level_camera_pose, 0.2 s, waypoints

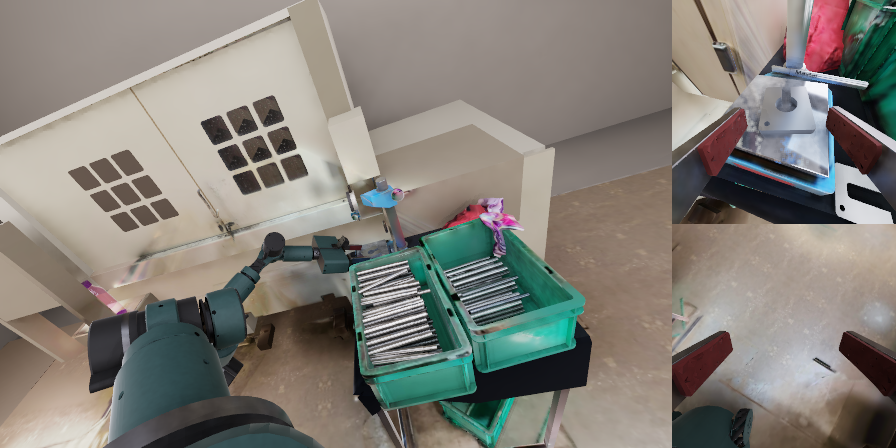R 483 835 -219, 43 87 26, 55 -2 -84, 86. L -116 572 709, 83 50 25, 29 0 -96, 62. Base. Head 58 43. Camera 644, -18 52 83, 94 33 0
R621709195543587526555498416086 L471643427583550525529500404062 B500500500 E500500

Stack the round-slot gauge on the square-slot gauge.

L471643427582550526531500405061 E499500
